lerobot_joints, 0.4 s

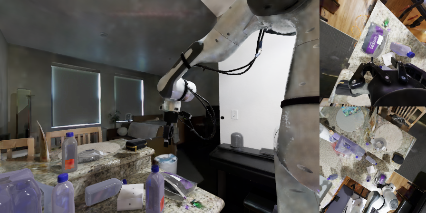R joints 6 -11 -20 -136 7 128 -46, 470 -93 219, 6 15 -99, -48 87 10, 66. Camera 30 398 406, 71 -71 1, -71 -71 -2
{"j1.pos": 5.8, "j2.pos": -10.6, "j3.pos": -20.3, "j4.pos": -136.4, "j5.pos": 7.0, "j6.pos": 127.9, "j7.pos": -46.2, "grip.pos": 75}

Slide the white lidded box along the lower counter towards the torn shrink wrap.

{"j1.pos": 10.2, "j2.pos": -2.6, "j3.pos": -19.2, "j4.pos": -135.0, "j5.pos": 8.4, "j6.pos": 132.7, "j7.pos": -64.7, "grip.pos": 75}
